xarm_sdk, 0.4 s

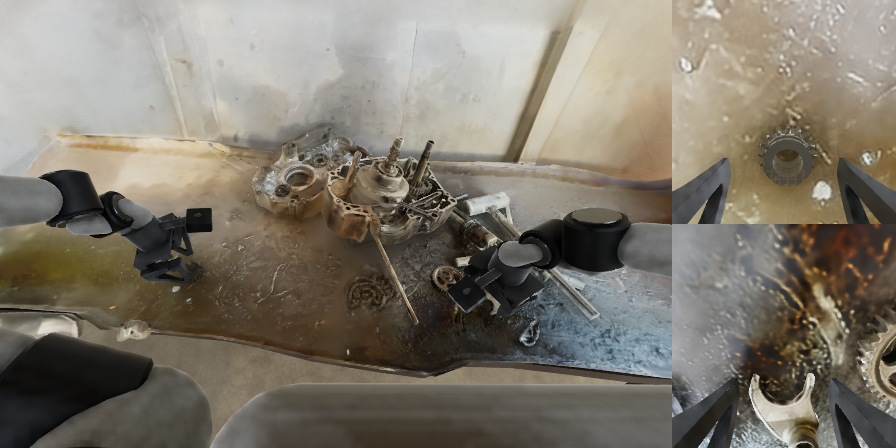R 387 -219 16, -1 0 -100, 87 49 -1, 56. L 455 352 31, 8 -28 -96, -97 -24 -1, 67. Base. Camera 62 58 550, 70 0 -72, 1 -100 0
right.set_servo_cartesian([387.0, -218.7, 16.2, -179.6, -0.4, 119.6])
right.set_gripper_position(527)
left.set_servo_cartesian([455.4, 352.1, 31.0, -179.3, -17.1, -76.0])
left.set_gripper_position(631)
base.move(0.0, 0.0, 0.0)

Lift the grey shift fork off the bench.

right.set_servo_cartesian([387.0, -218.3, 14.9, -179.6, -0.4, 119.6])
right.set_gripper_position(543)
left.set_servo_cartesian([454.6, 363.6, 57.4, -179.1, -16.8, -75.6])
left.set_gripper_position(636)
